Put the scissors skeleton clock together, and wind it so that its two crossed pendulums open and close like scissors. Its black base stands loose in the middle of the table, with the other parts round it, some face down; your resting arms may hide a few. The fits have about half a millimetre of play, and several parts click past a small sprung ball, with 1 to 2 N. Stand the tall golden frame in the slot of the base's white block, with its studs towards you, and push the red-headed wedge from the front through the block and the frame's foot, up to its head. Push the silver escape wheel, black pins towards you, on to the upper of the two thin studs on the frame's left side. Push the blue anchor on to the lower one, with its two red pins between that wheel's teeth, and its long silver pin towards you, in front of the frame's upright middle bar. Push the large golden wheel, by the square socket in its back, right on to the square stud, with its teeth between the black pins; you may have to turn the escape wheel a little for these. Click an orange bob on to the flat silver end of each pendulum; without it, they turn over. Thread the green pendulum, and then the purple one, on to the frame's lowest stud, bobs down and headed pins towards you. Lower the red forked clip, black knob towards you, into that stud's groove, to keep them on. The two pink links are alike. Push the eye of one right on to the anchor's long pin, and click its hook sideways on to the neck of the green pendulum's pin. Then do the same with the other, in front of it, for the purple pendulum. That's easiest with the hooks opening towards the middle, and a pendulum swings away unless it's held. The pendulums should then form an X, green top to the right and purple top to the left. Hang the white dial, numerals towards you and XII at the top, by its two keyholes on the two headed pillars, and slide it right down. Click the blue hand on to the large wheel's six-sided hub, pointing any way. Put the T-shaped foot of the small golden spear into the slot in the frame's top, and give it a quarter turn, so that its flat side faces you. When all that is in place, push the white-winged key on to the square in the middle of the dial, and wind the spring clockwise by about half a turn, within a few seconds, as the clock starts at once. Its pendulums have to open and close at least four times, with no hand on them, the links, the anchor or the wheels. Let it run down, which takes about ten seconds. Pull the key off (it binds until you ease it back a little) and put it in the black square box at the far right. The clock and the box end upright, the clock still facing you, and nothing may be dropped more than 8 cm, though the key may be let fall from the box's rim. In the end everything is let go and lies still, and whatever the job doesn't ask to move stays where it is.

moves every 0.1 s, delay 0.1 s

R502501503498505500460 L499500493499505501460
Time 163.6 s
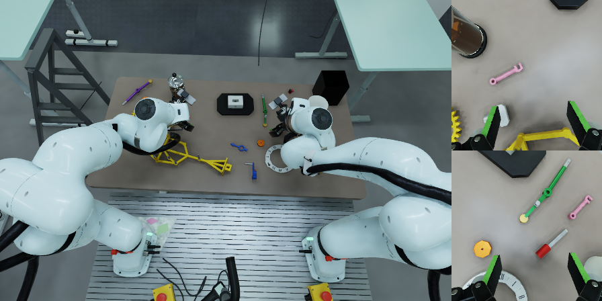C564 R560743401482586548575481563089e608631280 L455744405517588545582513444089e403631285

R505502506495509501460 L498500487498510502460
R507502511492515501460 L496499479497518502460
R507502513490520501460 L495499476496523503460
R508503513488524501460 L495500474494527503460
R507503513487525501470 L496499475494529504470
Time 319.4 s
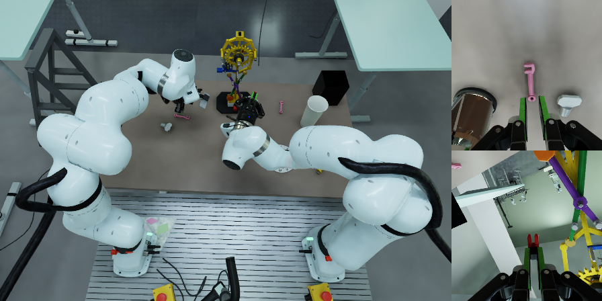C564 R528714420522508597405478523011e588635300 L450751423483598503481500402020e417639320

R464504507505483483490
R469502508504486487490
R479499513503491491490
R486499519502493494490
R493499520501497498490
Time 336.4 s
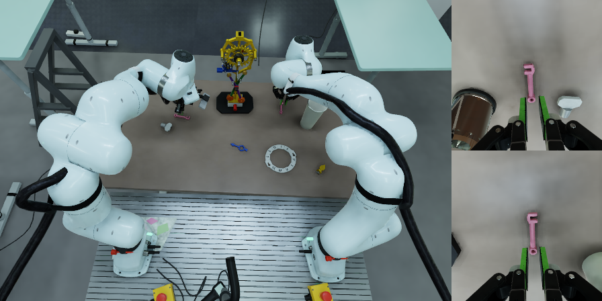C564 R571756437499600495599500487019e595648330 L449755422483599502481499402020e417639321

R499524501 L495523502
R499513501 L497512501
R499510501 L498509501
R499507501 L498506501
R499505501 L498504501
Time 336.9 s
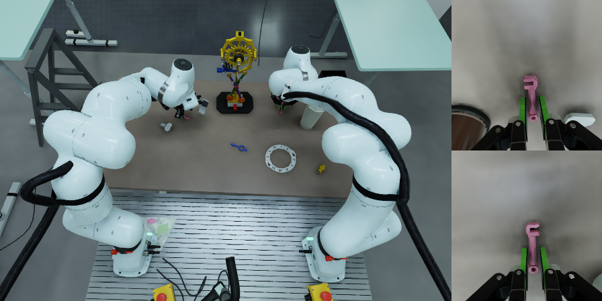C564 R571764437499600496599500487019e594650332 L448763423483599503481499402020e418641325

R499502501500500500481 L499501500500500500480
R499502502500500500481 L499501500500500500480
R499502502500500500484 L500501500500500500482
R499501502500500500492 L500500500500500500492
R499501501500500500492 L500500500500500500492
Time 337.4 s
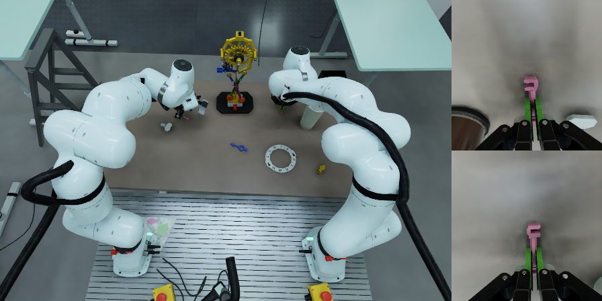C564 R571764437499600496599500487008e594650332 L447763423483599503481499402007e418641325

R499501501500500500492 L500500500500500500492
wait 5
R500494500
R500486500
R501475498500499500492
R501469496500498499492
R502475488500491495492
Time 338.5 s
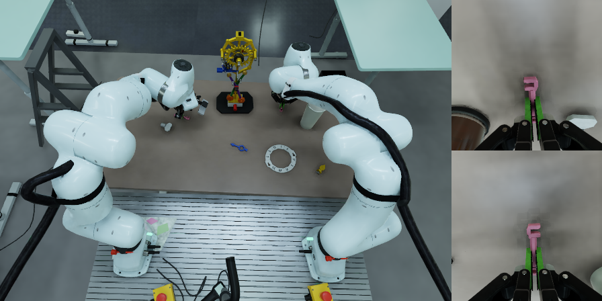C564 R571756437499600496599500489008e595648330 L447763423483599503481499402007e418641325

R502484482500484492492
R502492473500477488492
R504493469501473487492
R502494468501472486492
R499494471501472486492
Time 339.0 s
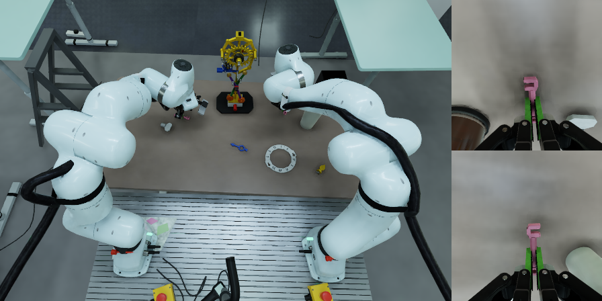C564 R571752424520598499593481531008e594643321 L447763423483599503481499402007e418641325

R495491478500473485492
R491487484499472485492
R487483488499472484492
R487482491499473484492
R486483494499473484492
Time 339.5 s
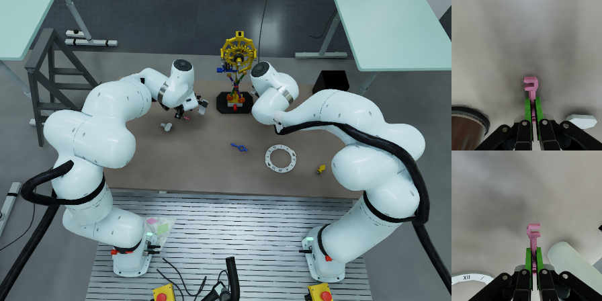C564 R564746416543589514557461572008e592639313 L447763423483599503481499402007e418641325

R487483496499473484492
R487483498499473483492
R487483498499473482492
R486482500499474482492
R486482500499475482492
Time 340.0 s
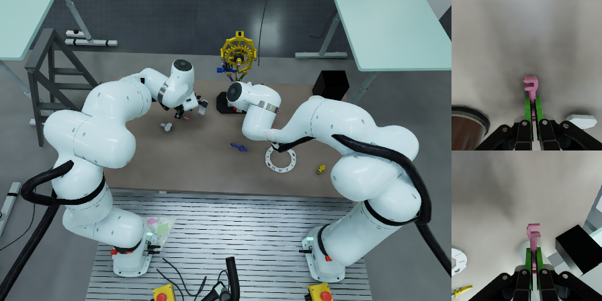C564 R556739416556574536501455589008e589638309 L447763423483599503481499402007e418641325

R486482500500475481492
R486483501500475480492
R486483501500475480492
R486482502500476480492
R485481502501476479492
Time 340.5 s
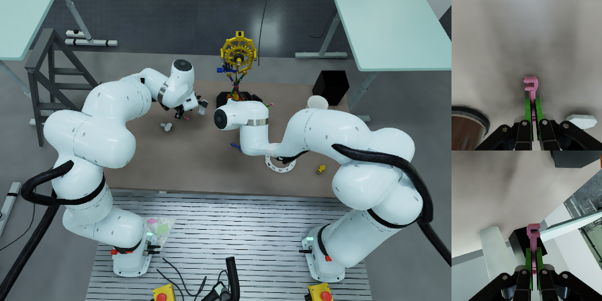C564 R547731417557555561447468578008e587637305 L447763423483599503481499402007e418641325

R484482502502476479492
R484482503503477478492
R483482502503477478492
R482481502503478477492
R481480502504478477492
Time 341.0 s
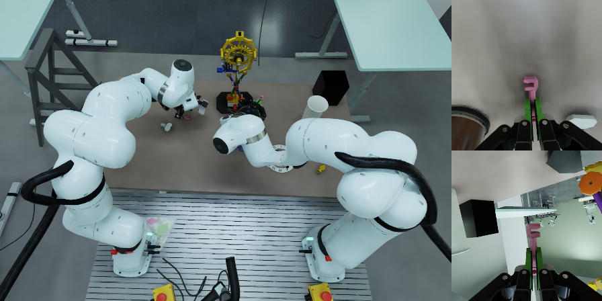C564 R537723419543532584412497547008e588636302 L447763423483599503481499402007e418641325

R481479502505479477492
R480481502506479477492
R479479502507479477492
R477478502507479477492
R478478502508482479492
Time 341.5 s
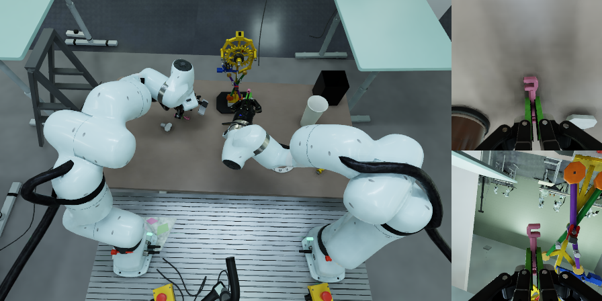C564 R525713420517510598407535512008e590635299 L447763423483599503481499402007e418641325

R479479502508484481492
R485485507506489486492
R490488513505492490492
R495492517503496495492
R497497517
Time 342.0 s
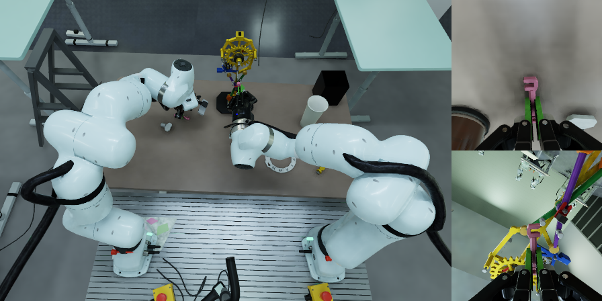C564 R517706425500499600417556500008e591635299 L447763423483599503481499402007e418641325

R499499510
R500497503
R500498499
R501498499
R501498499
R501498499
R501497499
R501498499
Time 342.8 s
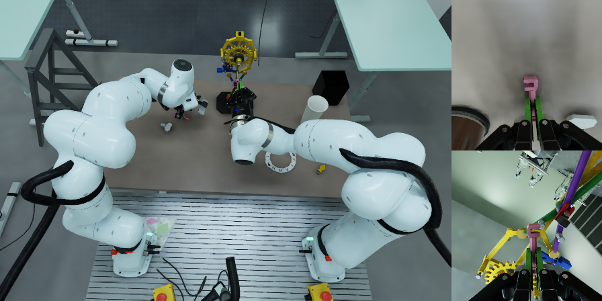C564 R517706428500499600417556500008e590635301 L447763423483599503481499402007e418641325

hold
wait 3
R500501502500499498492
R500501504500498496492
R500502506500499497492
R500501507
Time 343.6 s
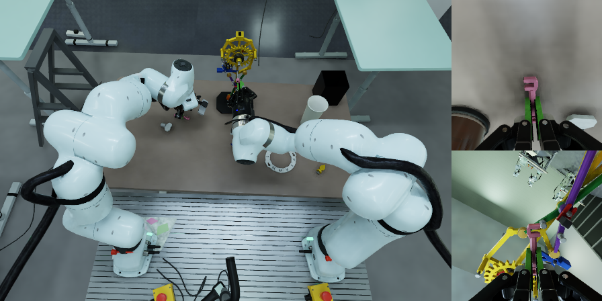C564 R518706429498499600419558499008e590635301 L447763423483599503481499402007e418641325

R498501506
R499501507
R499501508
R499501507
R498501507
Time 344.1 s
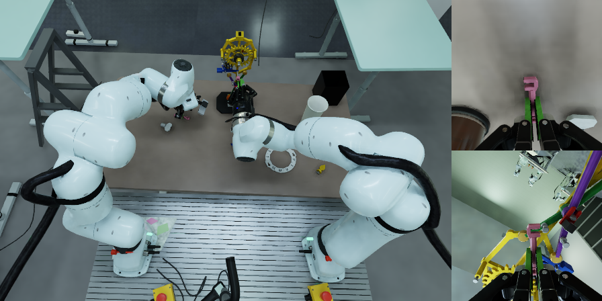C564 R518706431498498600419558500008e590636302 L447763423483599503481499402007e418641325

R499501507
R499501507
R499501508
R498501508
R498501507
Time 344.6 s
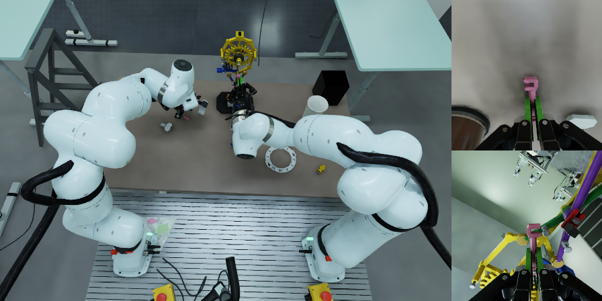C564 R518706434498498600419558500008e589636304 L447763423483599503481499402007e418641325

R499501507
R499501507
R499501507
R499502506
R499501505
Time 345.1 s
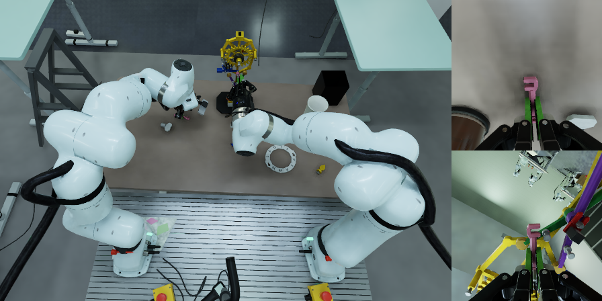C564 R517706437499498600419558500008e588637305 L447763423483599503481499402007e418641325

R499501504
R499501503
hold
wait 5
R499498500500500503492
R499496500500500507492
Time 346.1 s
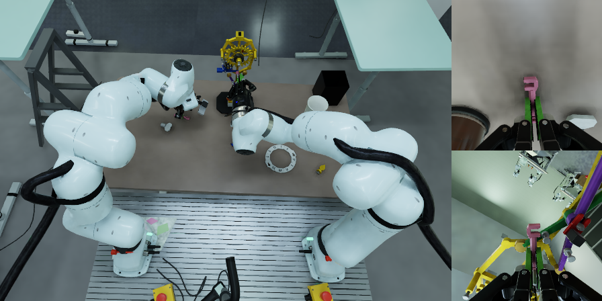C564 R517706438498499600418557499008e588637306 L447763423483599503481499402007e418641325

R498495500499500509492
R498495499499500509492
R499496499499500508492
R499499498500500508492
R499501499500500508492
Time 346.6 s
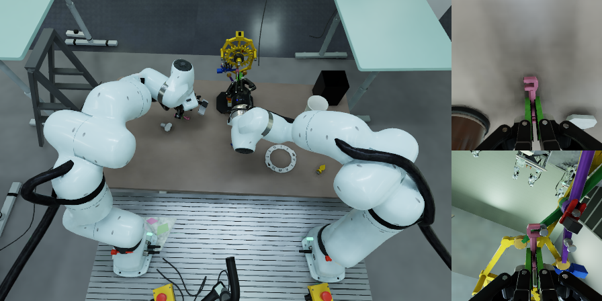C564 R516704438498499600410543499008e588637306 L447763423483599503481499402007e418641325

R499501499500500508492
R499501499500500508492
R499500500500500508492
R500501500500500504492
R500503500
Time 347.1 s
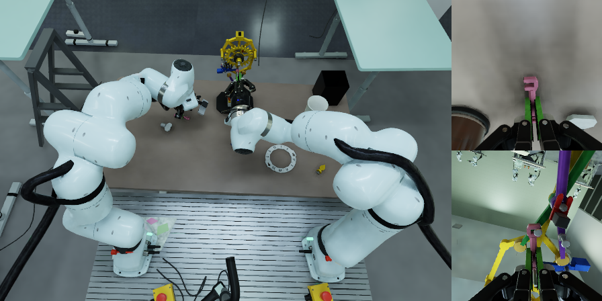C564 R516704438498498600405532499008e588637306 L447763423483599503481499402007e418641325

R500505500500500499492
R501506499
R501506499500500498492
R501503499
R500502499
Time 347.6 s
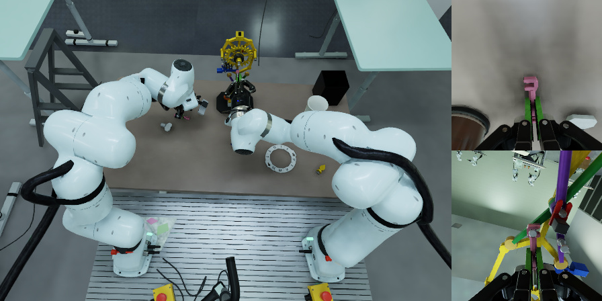C564 R516706438498498600406534499008e587638307 L447763423483599503481499402007e418641325

R500502499
R500502499
R500502499
R500502499
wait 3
R500501500500500500514
R500500500500500500508
R500500494500500500507
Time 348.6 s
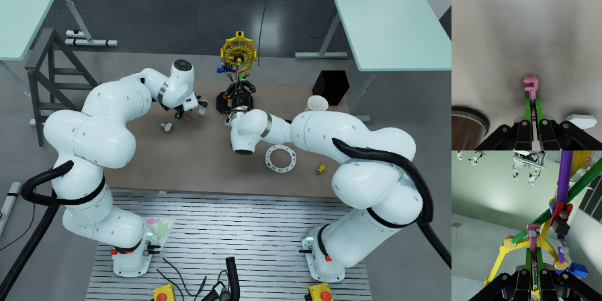C564 R516707438498499600406534498017e588637306 L447763423483599503481499402007e418641325

R501496488
R504496477
R506497470500501500500
R515503467493505504500
R522509468486509507500
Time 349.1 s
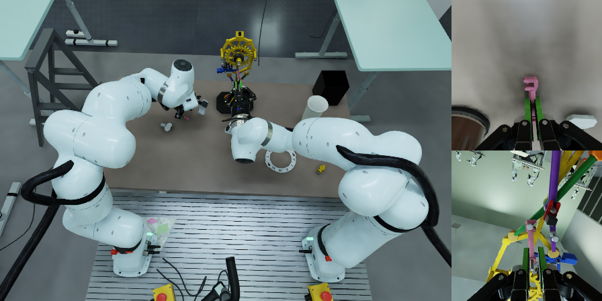C564 R517709426500502600405532499015e591635300 L447763423483599503481499402007e418641325

R530515469479512509500
R535519470476513511500
R537522472474513512519 L500493500
R535520474475513512519 L501485500
R532519475474514512516 L502473500501502501492
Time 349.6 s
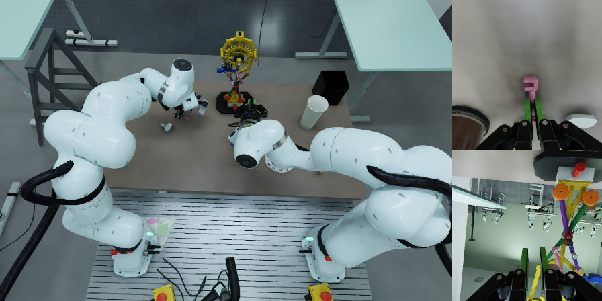C564 R533721411516544588401512512028e601631289 L447761423483599503481500402007e418641324

R530519474474514512506 L504466498501503501492
R530518475473513513500 L513466498505508508492
R531518475474513513500 L521468499508514514492
R530518474474513513500 L531473498512518520492
R528519472473512513500 L530474498513519521492
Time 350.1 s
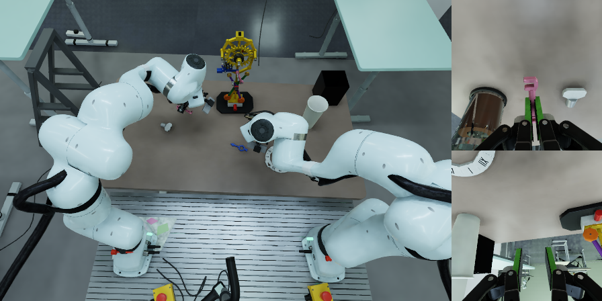C564 R549732397519583553406499535034e610631283 L456745423468593518461505408007e419638317

R530520471473512513500 L528476500514520521492
R532520471474512513500 L528478499513520521492
R531521470476511512500 L526479500513520521492
R528520471479510512500 L525479500513520521492
R522514478485507509500 L525480500514521521492
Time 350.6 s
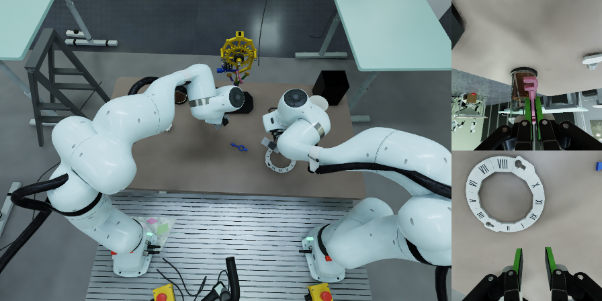C564 R565744382506599509417500556034e617631281 L471734422451568555428503431007e425637312

R516509484490504506500 L525481500514521521492
R506502492496501503500 L526481499513520520492
R501499498 L526480500513520520492
R498497501 L527480501513521521492
R499498501 L527481499514521521492
